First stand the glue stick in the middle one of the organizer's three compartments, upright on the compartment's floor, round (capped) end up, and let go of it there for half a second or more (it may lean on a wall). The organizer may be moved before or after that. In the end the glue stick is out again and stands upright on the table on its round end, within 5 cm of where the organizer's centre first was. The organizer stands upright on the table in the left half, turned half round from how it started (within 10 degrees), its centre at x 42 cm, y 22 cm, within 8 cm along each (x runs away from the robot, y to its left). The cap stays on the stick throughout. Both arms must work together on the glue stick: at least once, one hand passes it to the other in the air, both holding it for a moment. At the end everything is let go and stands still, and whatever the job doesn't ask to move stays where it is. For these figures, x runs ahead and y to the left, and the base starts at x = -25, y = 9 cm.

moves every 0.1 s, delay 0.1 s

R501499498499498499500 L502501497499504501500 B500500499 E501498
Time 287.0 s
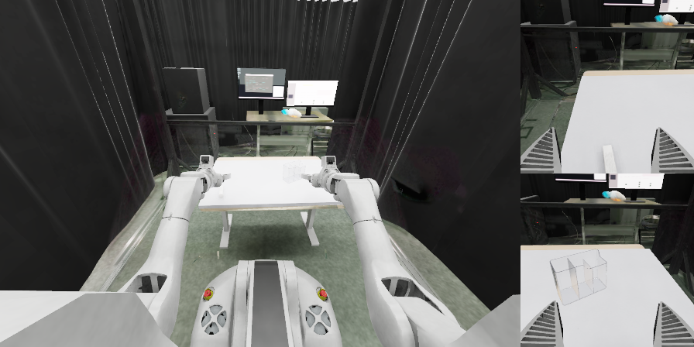C530 R569613440503543590600500497119e554593283 L448614441499544590600501501119e438592284 E500530

R502498496498496497500 L504501494498508503500
R505497493497493495494 L506501490496512505494
R506495491496490494494 L507502486494516506494
R508494490496490493492 L504500486494517507494
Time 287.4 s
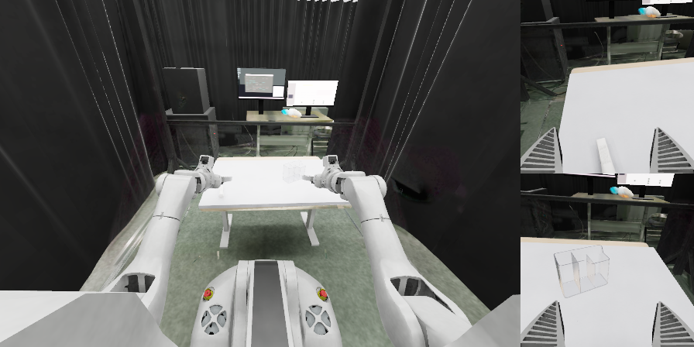C530 R569613437498546589600495505114e560593283 L451615438509548587599505487115e430589285 E500530

R509493490496490493495 L502499487494517508500
R508493490495490493493 L503499487494517508494
R509493490495490493495 L502499487495517508495
R509493491496490493493 L501501487494517507494
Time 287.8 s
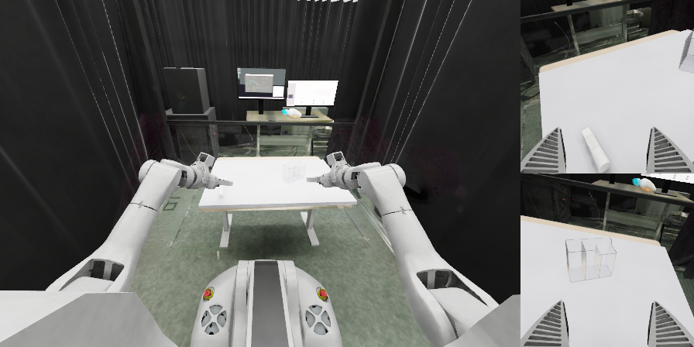C530 R572611433489553584597487520104e573591285 L455615432526557578591513461106e415580288 E500530

R510493491496490493495 L501499488495517507500
R510493490496490493493 L501497489495517507494
R511493490496491493495 L502497488495517507495
R510494490496491493493 L501495490496517507494
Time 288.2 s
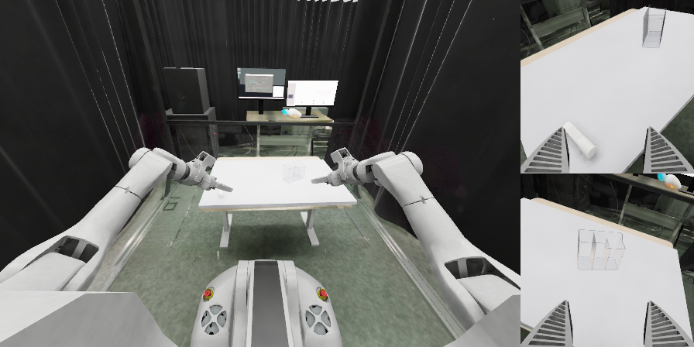C530 R574609428482559579591481536094e587586287 L459617425538567564576516437098e404568292 E500530

R510494490496490493495 L503496490496517507500
R511494491496490493493 L502495490496517507494
R511492492496491493495 L501494491496517508495
R510492492496491493493 L502494491497517508494
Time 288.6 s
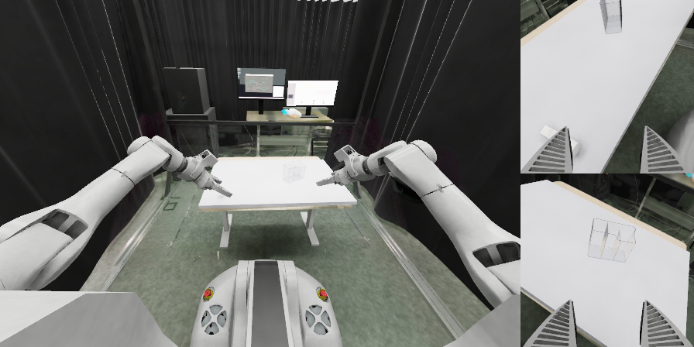C530 R577608424477566571583475550083e599579288 L462619418546576546555516418089e400555298 E500530

R510491492496490493500 L504493492498517507500
R511491491496490493493 L505495490499517507494
R511491492496490494495 L505496490499517508495e503470515
R511491492496490494493 L506497489499518508494e504468516
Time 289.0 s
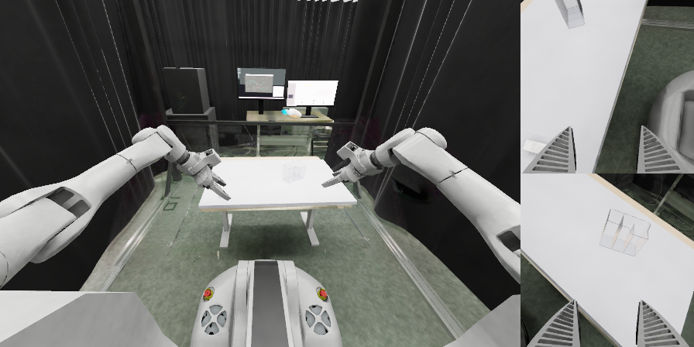C530 R579607419473573562572472564073e607571290 L465620412547583530531517406080e402546305 E500530

R511490493497491493500 L503489493501518507500
R512490493497491493493 L506492491501518507493
R511491492497490493495 L508497489501518508495
R512490493497490493500 L509497488501518508500e508478512
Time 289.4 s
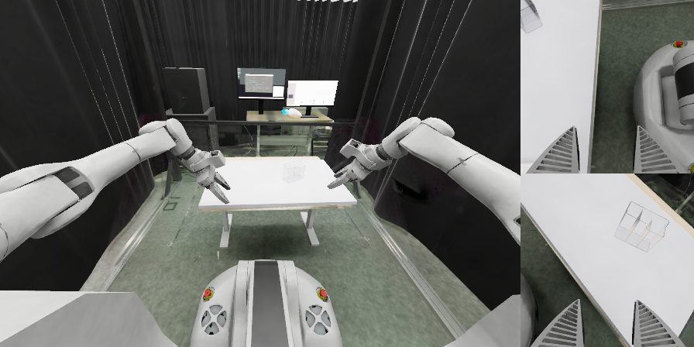C530 R581606414471580553559471575063e613563291 L467619406544588517504518402071e404537310 E500530

R511490493497491493500 L509498487502519508500e508474511
R510490493497491493500e511474505 L506491493504518507500
R509491492496490494500e511473505 L507493492504518506500
R513484495497491494495 L508498488503518507495
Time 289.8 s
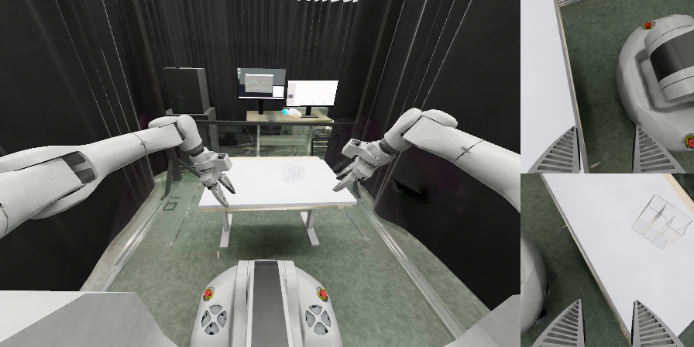C530 R584606409472586543545472585062e616555293 L470620400537593508475518405070e407530314 E500530

R511485495497491494495 L508496488504518507495
R509490493497490494500 L511494488505519506500
R508491493497490494500e505479506 L509497487506519507500
R507492492496490493500e506473505 L508499487506519507500
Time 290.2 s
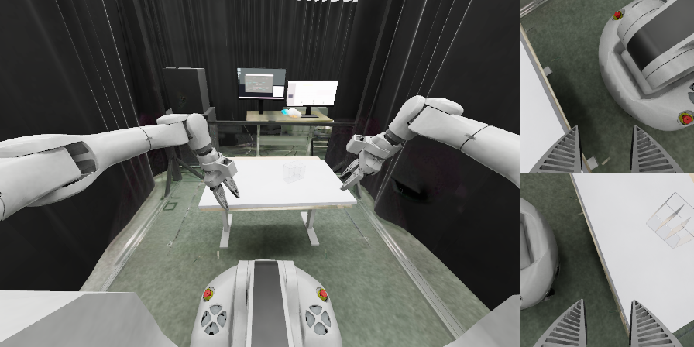C530 R587603405474591533530475592057e617548296 L473621395529596505450520416065e409524316 E500530

R510482496498490494500 L508500486506519506500e501482501
R509482496498490494495 L508500486506518506495e500480500
R509484495498490494495 L509492491508518505495
R508480497499490494500 L509495490508519506500
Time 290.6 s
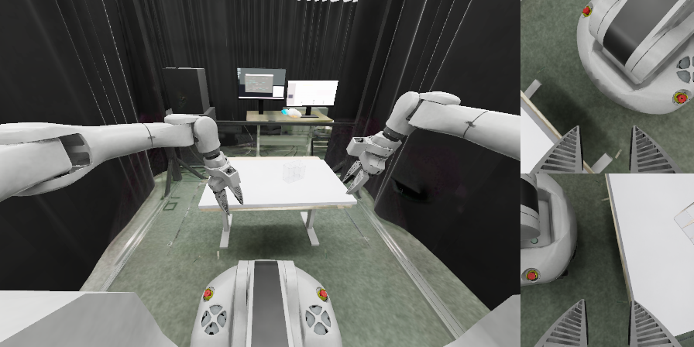C530 R590604400479595522513480597053e619538298 L476622388521597506428520434061e409520316 E500530

R508480497498490494500 L508500486507518506500
R507481497498490495500 L509500486507518505500e499482499
R506478499499490495500 L508500485507518505500e501478499
R505482497498490494495 L509492492509519505494
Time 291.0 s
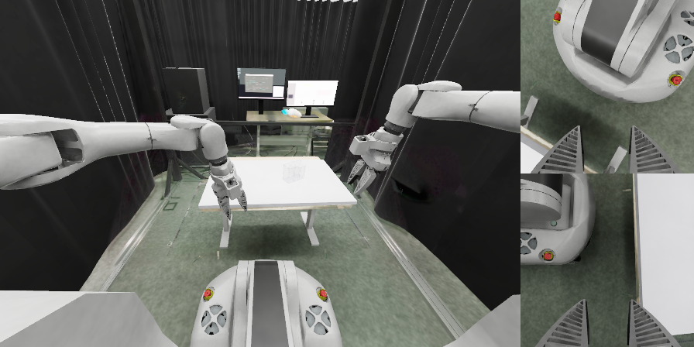C530 R594601395485598513497486599052e620525300 L479623382515598511412519456060e408516316 E500530

R505482497498490494495 L509496489508519505494
R504483497498489494500 L509500486507518506500
R504485497498490494500 L508500486506517505500e503486500
R501488499499494497500 L506500491504511503500e504484501
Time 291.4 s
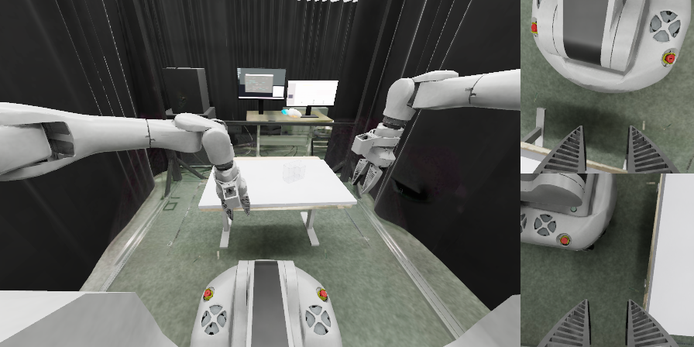C530 R597599391492599506482493598046e618515302 L482623377511598518403515482054e408512315 E500530

R501490499499495497500 L505494498504509503500
R503495496498494497500 L505497496504509503500
R502493498499494497500 L505500493503509503500
R502494498499496497500 L505500492503508502500e503489500
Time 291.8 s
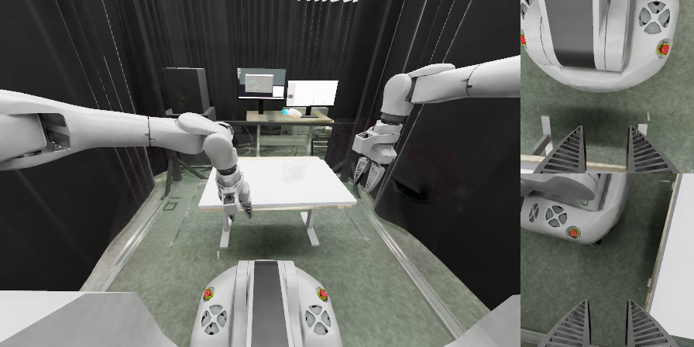C530 R598596390496600503474496597046e616509304 L483623375510597522401511496054e409508315 E500530

R501496498499497499500 L503500495502506501500e504488500
R501496498499497499500 L504495500503506501500
R503497496498496498500e494485502 L504498497503507502500
R502496497499497498500e494484502 L504500494502506502500
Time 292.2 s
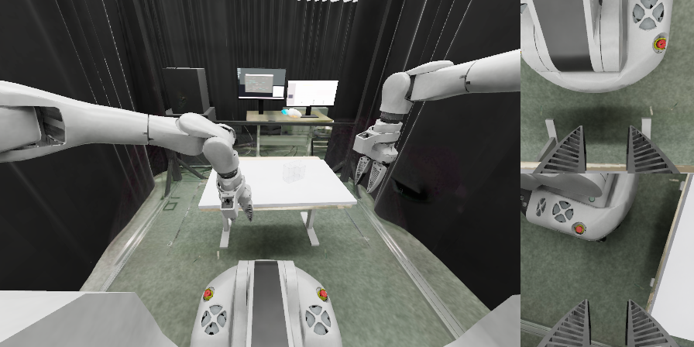C530 R599596388498600500470500595046e614507304 L485623373510597524401509505054e410505315 E500530

R499492505501498498500 L502500497501503501500
R498495503 Le503494500
Le503494500
L502497501
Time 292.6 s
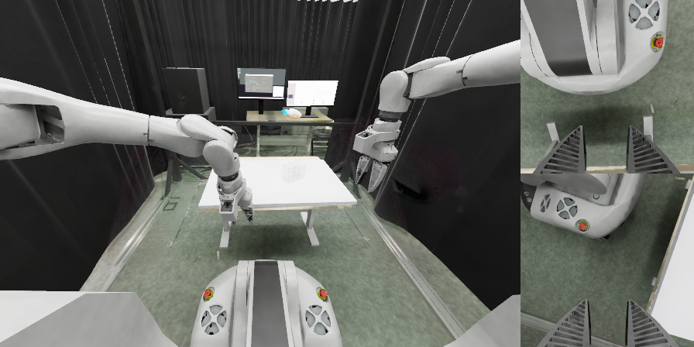C530 R599595388500600500468500595046e613503305 L485623372509596525401507509054e410504315 E500530

L502499500
L500500499
hold
B505501502
B510502504
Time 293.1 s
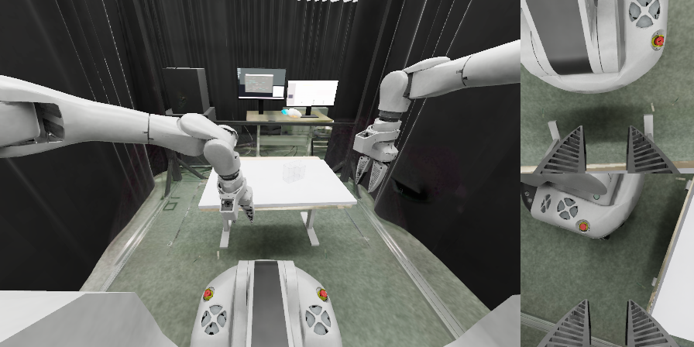C530 R599595388500600500468500595046e613503305 L485623372510596525401507509054e410503315 E500530

B515503505
B519503505
B521504506
B522505506
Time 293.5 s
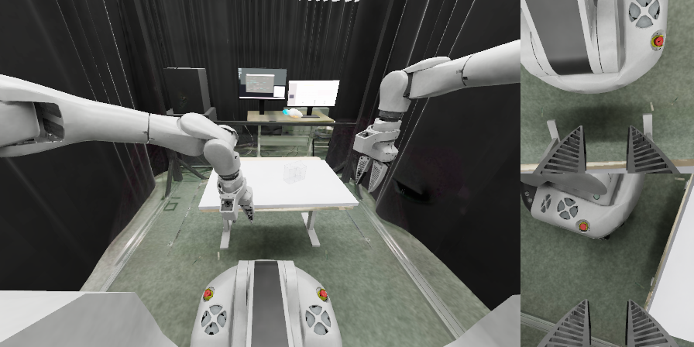C530 R601590385500600500468501595046e614499302 L487618369509596525401507509054e412499312 E500530

B522505506
B522506507
B522506507
B522506507
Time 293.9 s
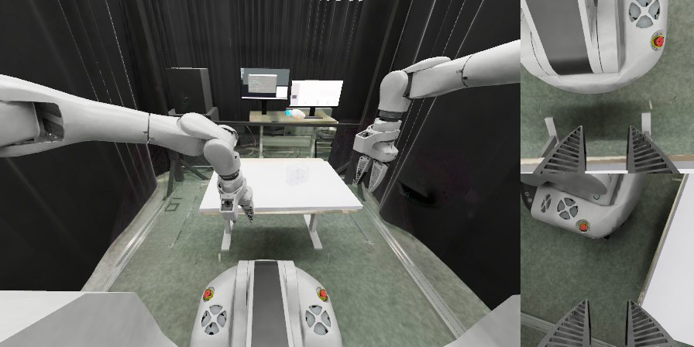C529 R600594389500600500468501595046e613502306 L486622373509596525401507509054e411503316 E500530

B522506507
B523505506
B523505506
B523505506
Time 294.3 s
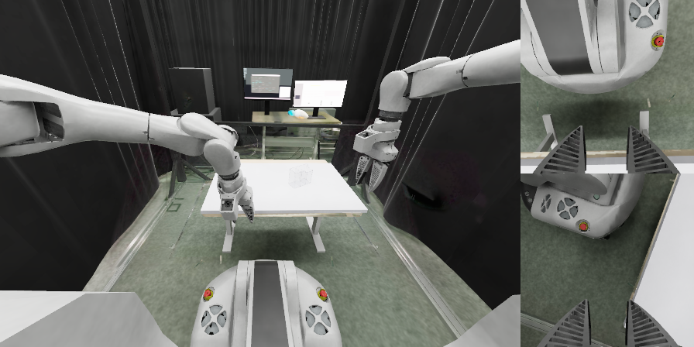C530 R600595388500600500467501594046e614503304 L486623371509596525401507509054e412504313 E500530

B522505506
B522506507
B522506507
B522506507
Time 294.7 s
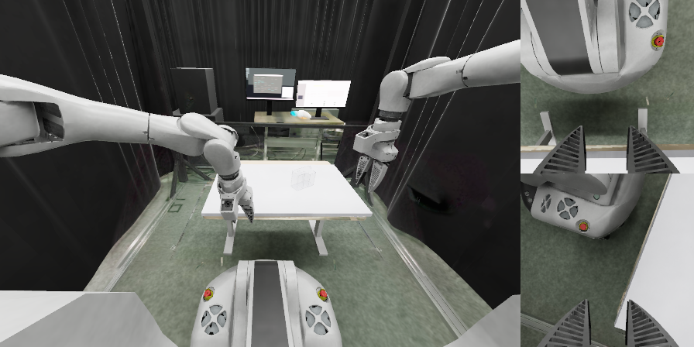C530 R595591392500600500467501594046e609500309 L481619375509596525401507508054e407500317 E500530

B522505506
B522505506
B522505507
B522505507
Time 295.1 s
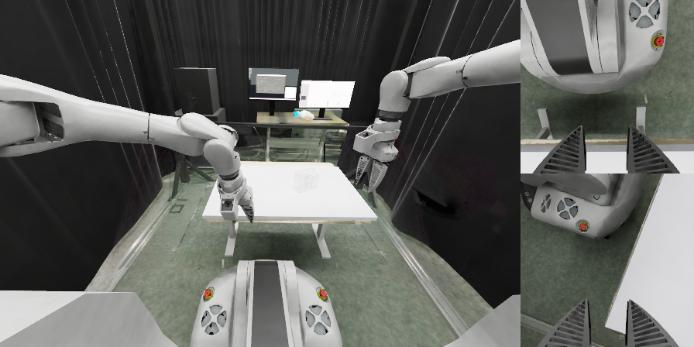C530 R596595387500600500467501594046e610503304 L482623370509596525401507508054e408503313 E500530

B523506506
B523506506
B523506506
B523505507
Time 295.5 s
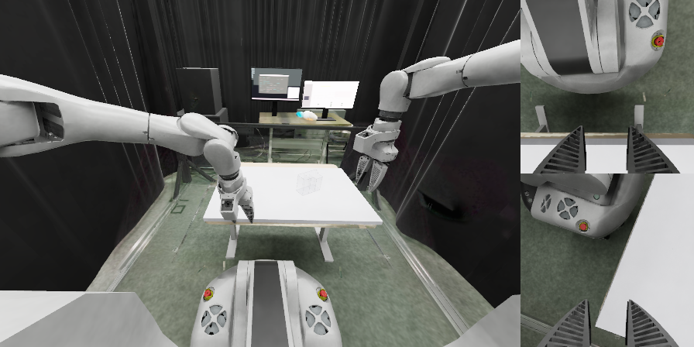C530 R598595390500600500467501594046e612504307 L484623373509596525401507509054e410504316 E500530

B522505507
B522505507
B522505506
B522505506
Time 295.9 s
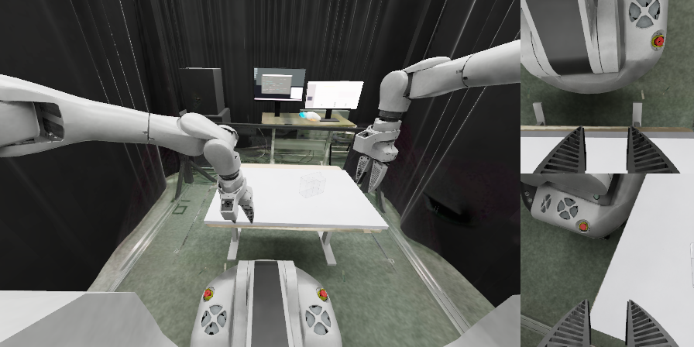C530 R599596390500600500467501595046e613504307 L485624374509596525401507509054e411505317 E500530

B522505506
B523506507
B523506507
B523506507
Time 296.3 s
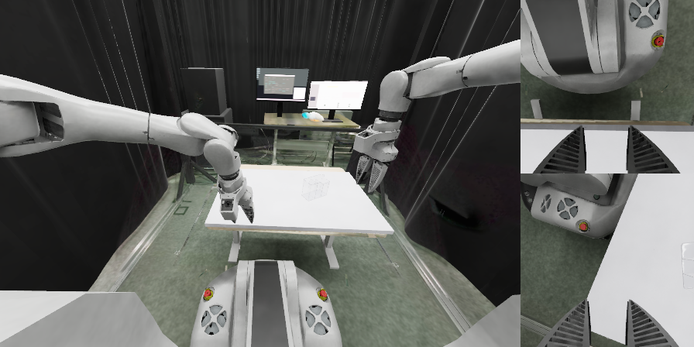C530 R595595392500600500466501594046e610504309 L481623375509596525401507508054e407504317 E500530

B523505506
B522505506
B522505506
B522505507
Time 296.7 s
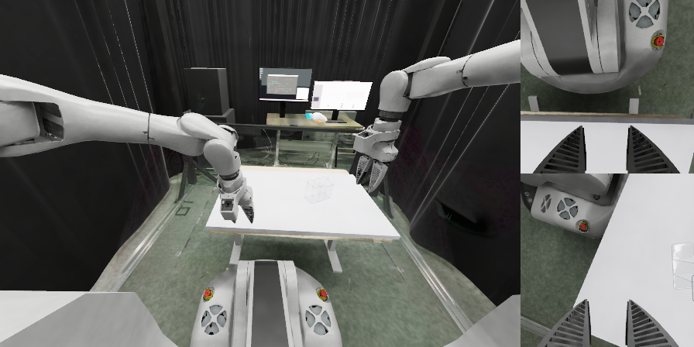C530 R600594389500600500467501594046e614502306 L486622372509596525401507508054e412502314 E500530

B522505507
B522505507
B522505506
B523506506
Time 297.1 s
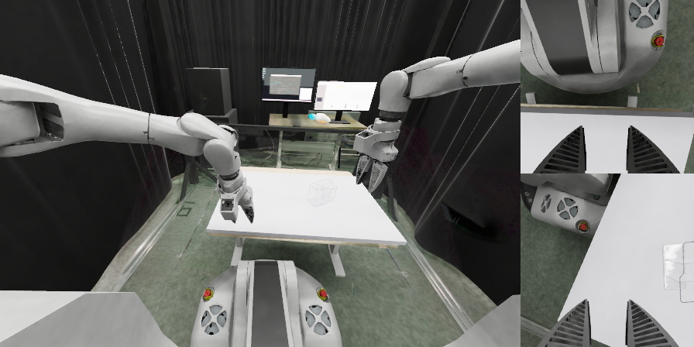C530 R597594390500600500467501594046e611502307 L483622373509596525401507509054e409503316 E500530

B523506506
B523506507
B523505507
B522505507
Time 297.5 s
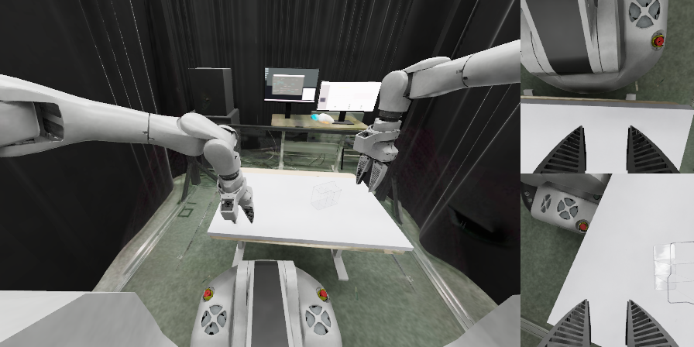C529 R598593391500600500467501594046e613502308 L484621374509596525401507508054e410502317 E500530

B522505507
B522505506
B522505506
B523505506
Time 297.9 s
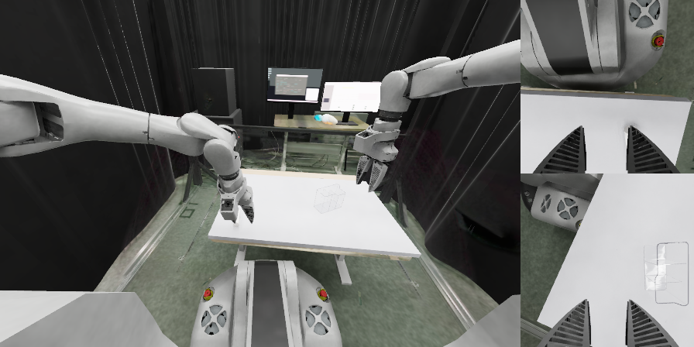C530 R597597391500600500467501594046e611505308 L483625374509596525401507508054e409505316 E500530

B523505507
B523505507
B523505507
B522505506
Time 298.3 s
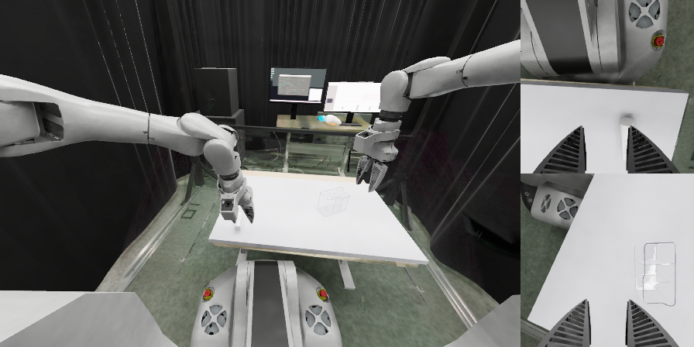C530 R598599388500600500466501594046e613507305 L484627370509596525401507507054e410507311 E500530

B522505506
B522505506
B522505507
B523505507
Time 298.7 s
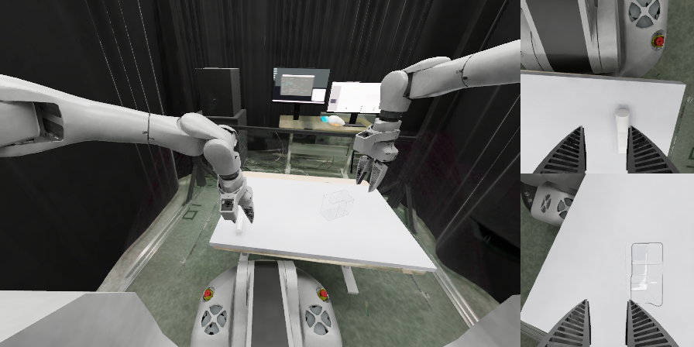C531 R595591387500600500468501595046e608500304 L481619371510596525401507509054e406500314 E500530

B523505507
B523505507
B523505506
B522506506
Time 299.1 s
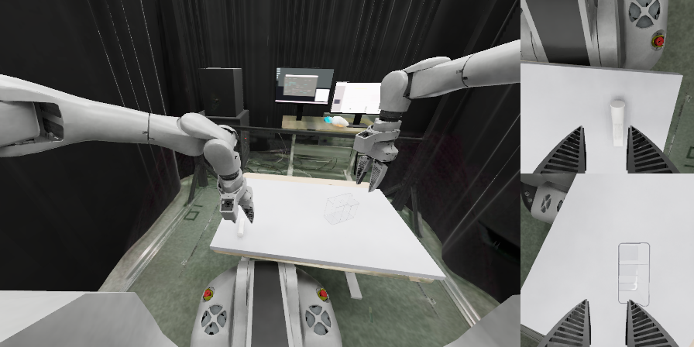C530 R598593391500600500467501594046e612501308 L484621374509596525401507509054e409502317 E500530

B522506506
B522505507
B522505507
B518504505
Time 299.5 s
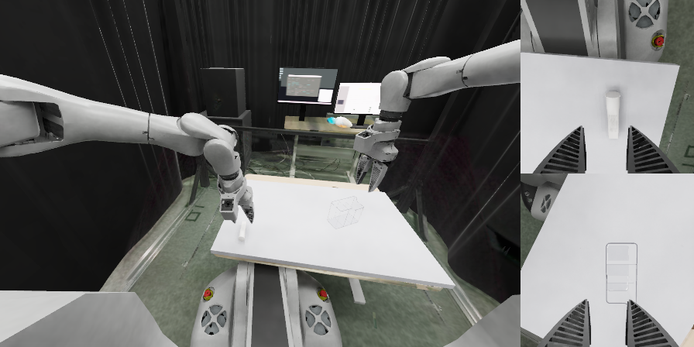C529 R600592388500600500468501595046e613500305 L486620372510596525401507509054e411501315 E500530

B513503503
B508502501
B505502501
hold
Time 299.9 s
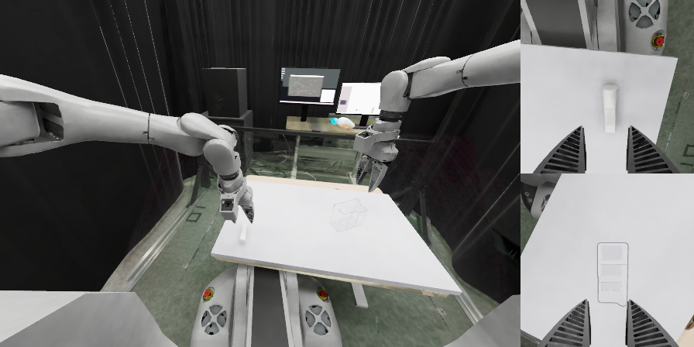C530 R598596388500600500468501595046e611504305 L484624372509596525401507509054e409505315 E500530

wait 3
L499514504500499500494
L499525508501499500494
L497528509
L498523506500499501500
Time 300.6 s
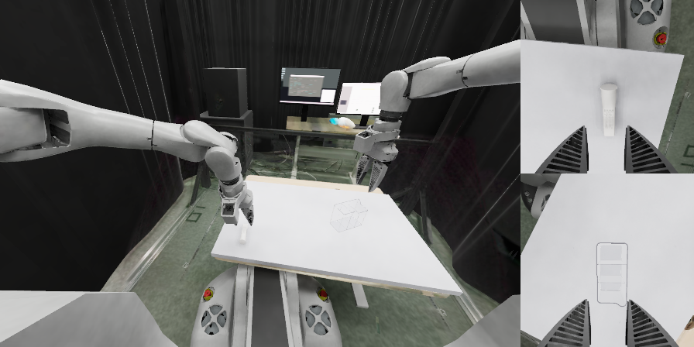C530 R598596388500600500468501595046e611504305 L484629374510596526401508509048e410507316 E500530

L498519505
L500515505
L500512504
L499510504
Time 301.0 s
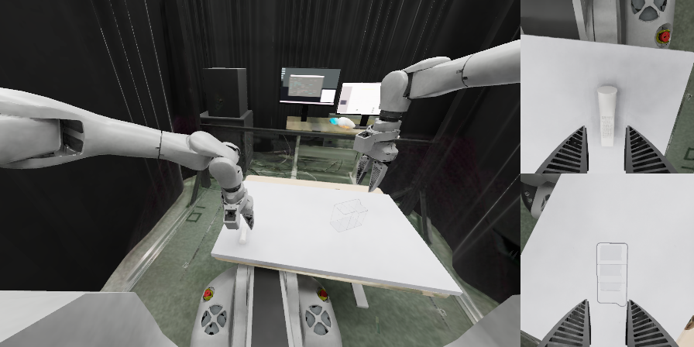C530 R598596388500600500468501595046e611504305 L484636375509596526401507508048e413511318 E500530

L499509503
L499508503
L499508503
L498508504
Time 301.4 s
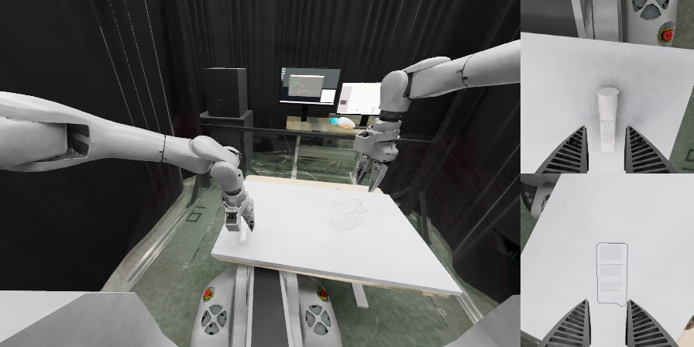C530 R598596388500600500468501595046e611504305 L484639376509596526401507508048e414512319 E500530

L498506503
L499504502500499500461
L499502502500499500461
L499501502500500500483
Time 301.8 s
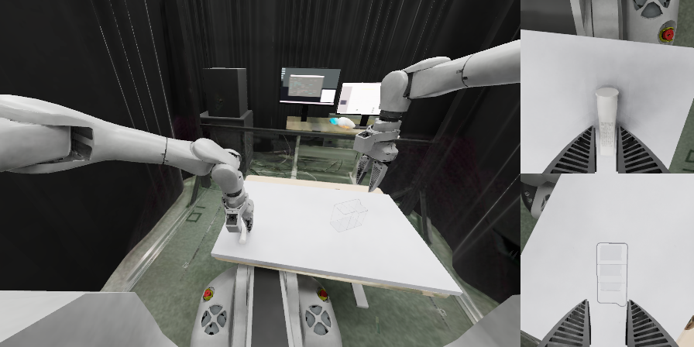C530 R598596388500600500468501595046e611504305 L484641377509596526401507507023e415513320 E500530

L499501501500500500491
L499501500500500500491
L499501500500500500491
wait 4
R500499499501500499500 L499489500499499499490
R500497497501500498500 L499478500
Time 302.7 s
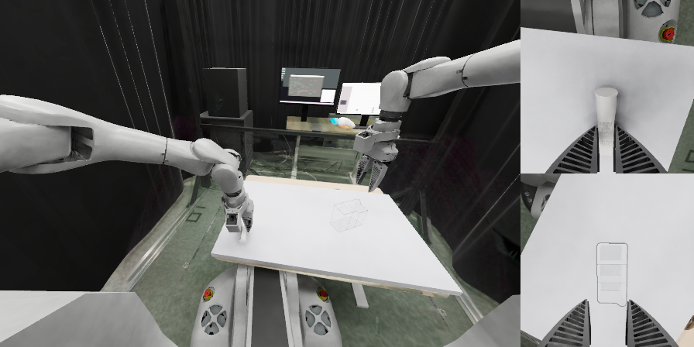C530 R598596388501600500467501595046e612504305 L484641377509596525401508507019e414513319 E500530

R501495497502500497500 L500467501498498498490
R501495496502500496500e498477493 L501463500498498497490
R500494496502500496500e496473494 L499462502498498496490
R497487501503499495500 L503463501497496495490
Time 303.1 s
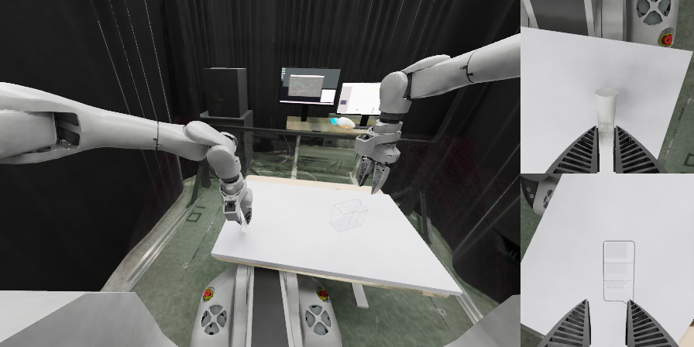C530 R599595385505600500468501595046e612499302 L484629376512597522401511503019e412507317 E500530

R497490498503499495500 L507463502496495494490
R499494497502500496500 L508466502496495494490
R500493496502500495500e494478494 L516474502493493492490
R502492494503500494500e493474493 L526481501491491489490
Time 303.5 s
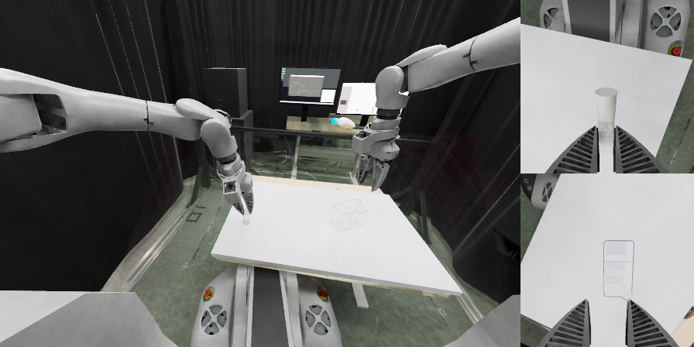C530 R598592384511599503468501595046e611492300 L488615376520597516402521495019e410503315 E500530

R498487495504499493500 L532490500491490488490
R498489493503500493500 L535497498490490487490
R499490491503500493500 L535500499490489487490
R500490490503499494500 L535500499490489487490
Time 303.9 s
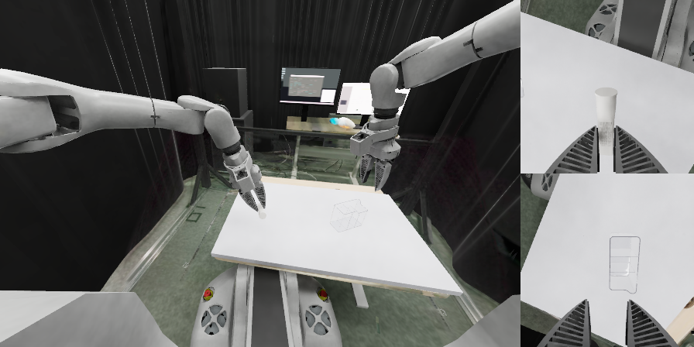C530 R598589380521597507468500595046e608483297 L503611375537593506411537475019e413505317 E500530

R499491487503499495500 L535501498489489487490
R498493485502500495500 L535501499489490488490
R497495484501500497500 L535501499490490488490
R497497484 L536501499490489487490
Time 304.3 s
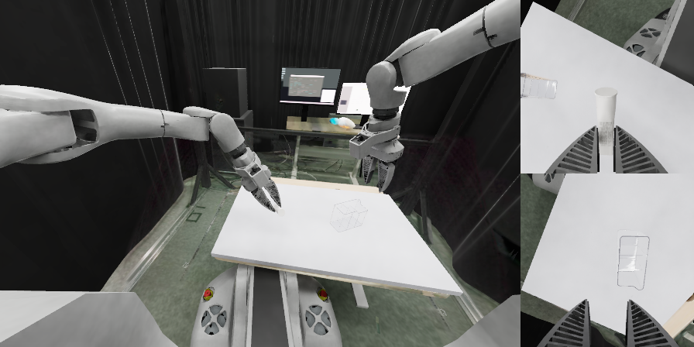C530 R597586375527596509467501594046e608478294 L516610375551586500422547458019e416510320 E500530

R497498486 L535502498489489487490
R497499489 L535502498489489488490
R498500494 L535501498489489488490
R499500498 L536501498489490487490
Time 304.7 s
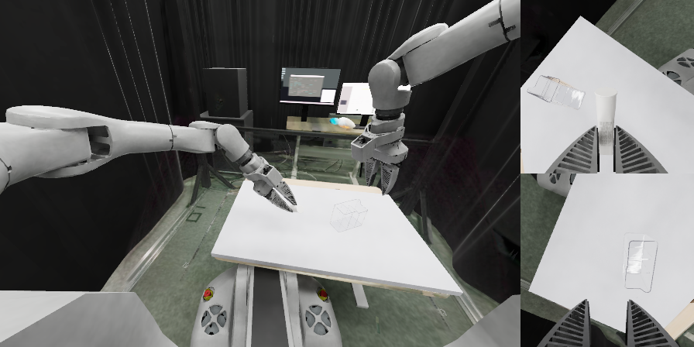C530 R596585370527596509467501594046e609476290 L532610374567574497439552440019e418517322 E500530

L535502498489490487490
L535502498489489488490
L535502498489489488490e503529500
L536502496490490487490e504532499
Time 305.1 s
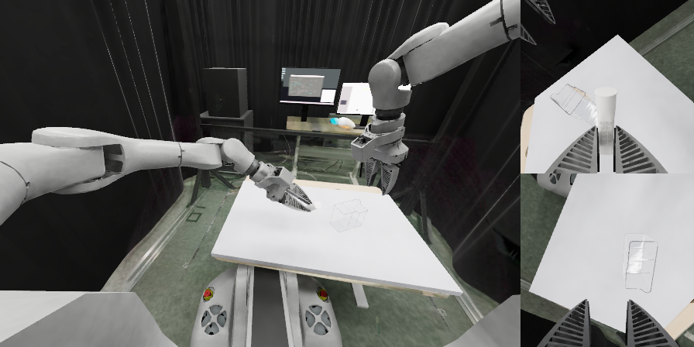C530 R596585370527596509467500594046e609476290 L546609374580560498460551424019e420526323 E500530

L535506493489490487490
L536503494488490487490
L536501495488490487490
L535503497489490488490
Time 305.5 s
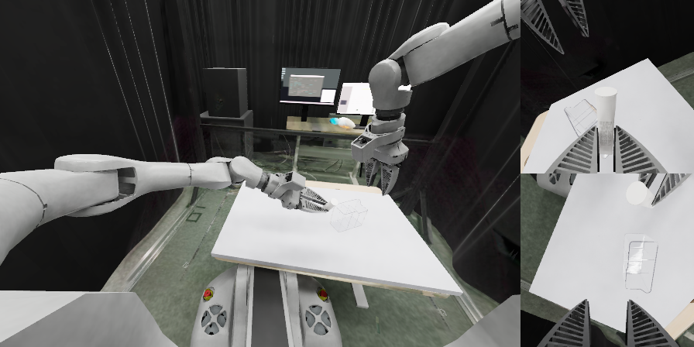C530 R596585370527596509467500594046e609476290 L561608373590543503481545412019e423538322 E500530

L535503497489490488490
L536502496489490487490
L536502496489490487490e517537491
L537501495489490487490e520538489
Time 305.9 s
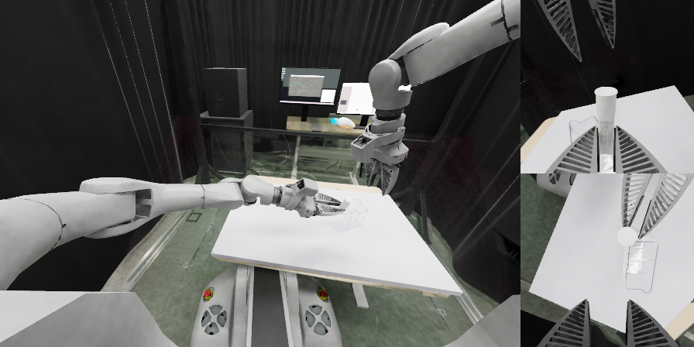C530 R596585370527596509467500594046e609476290 L576608373596527512502533406019e429550320 E500530

L537505494488490487490
L534504494489491488490
L522500495493494492490
L518499496494495494490
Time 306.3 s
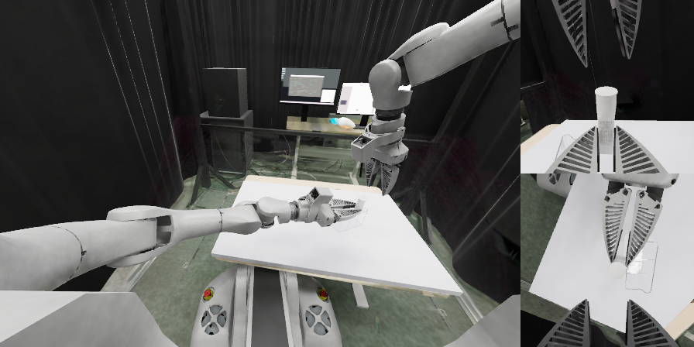C530 R596585370527596509467500594046e609476290 L589609372597514522519517403019e438562316 E500530

L518498500495495493490
L517499498495496493490
L514499499495496494490
L511498499497497496490
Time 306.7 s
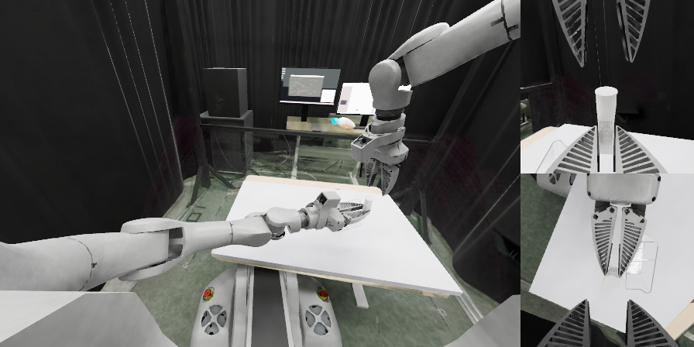C530 R596585370527596509467500594046e609476290 L595609371596507527527508404019e444568314 E500530

L509498499498497497490
L507498501498497497490
L507498500497498497490
L506498501497498497490
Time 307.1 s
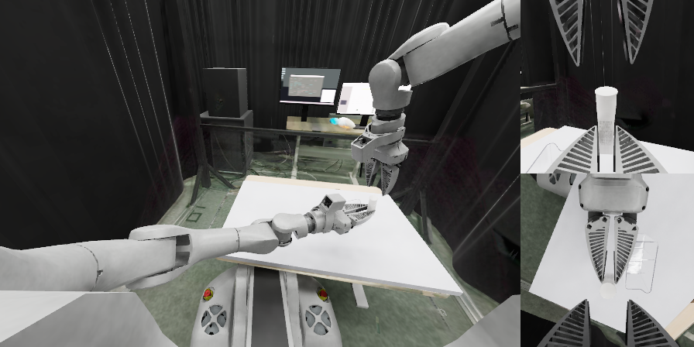C530 R596585370527596509467500594046e609476290 L599609371595505531530504405019e448570312 E500530

L506498501498498497490
L505499501499498497490
L502498501
hold
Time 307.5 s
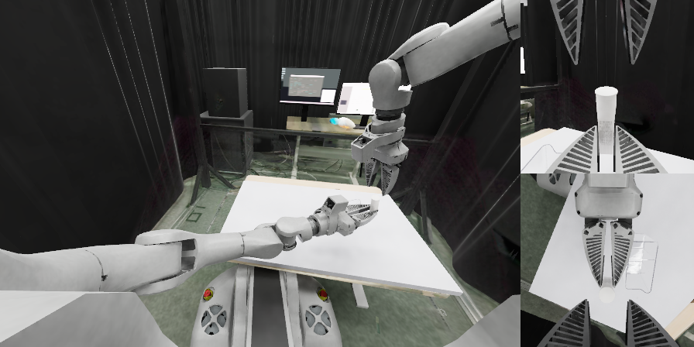C530 R596585370527596509467500594046e609476290 L601609371595502533533501405019e450572311 E500530

L500498501
L500498501
L500498501
hold
hold
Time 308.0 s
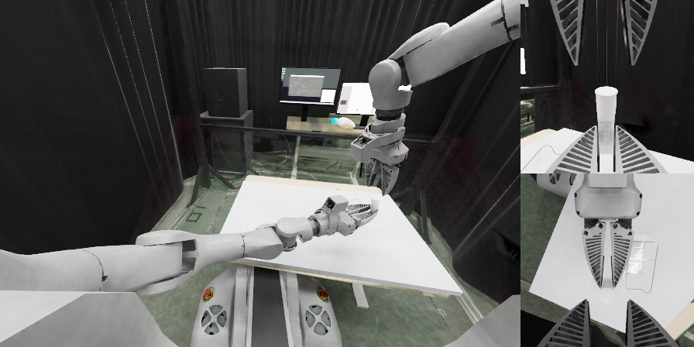C530 R596585370527596509467500594046e609476290 L601608371594502533533501406019e451572310 E500530

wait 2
R502508501501500500494
R504514501501500499494
R504515500
R504513500
